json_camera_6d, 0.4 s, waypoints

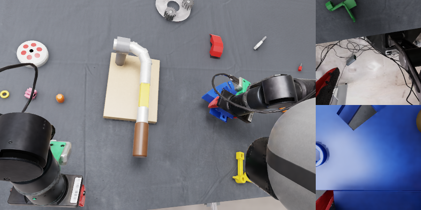R 192 22 733, -32 20 93, 86 47 19, 64. L -198 189 460, -14 60 79, 99 8 11, 91. Camera 700, 24 -32 -92
{"right": {"position": [0.192, 0.022, 0.733], "rotation": [0.396, -0.859, 0.324, 0.861, 0.470, 0.193], "gripper": 0.064}, "left": {"position": [-0.198, 0.189, 0.460], "rotation": [-0.002, -0.797, 0.605, 0.990, 0.084, 0.114], "gripper": 0.091}}

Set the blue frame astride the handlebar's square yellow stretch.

{"right": {"position": [0.117, 0.061, 0.669], "rotation": [-0.053, -0.999, 0.000, 0.740, -0.039, 0.672], "gripper": 0.024}, "left": {"position": [-0.198, 0.189, 0.460], "rotation": [-0.002, -0.797, 0.605, 0.990, 0.084, 0.114], "gripper": 0.091}}
